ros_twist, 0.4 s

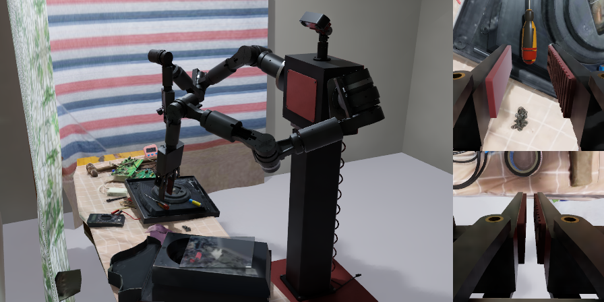R 447 -438 153, 1 0 -100, -2 -100 0, 6. L 584 59 104, 5 -33 -94, -84 -52 14, 32. Camera 936 1676 867, -32 -88 -34, -94 34 0

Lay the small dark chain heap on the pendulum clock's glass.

right_twist: {linear: {x: 0.000, y: 0.000, z: 0.000}, angular: {x: 0.00, y: 0.00, z: 0.00}}
right_gripper: {position: 0.008}
left_twist: {linear: {x: -0.106, y: 0.157, z: -0.137}, angular: {x: 0.62, y: -0.15, z: -0.48}}
left_gripper: {position: 0.036}
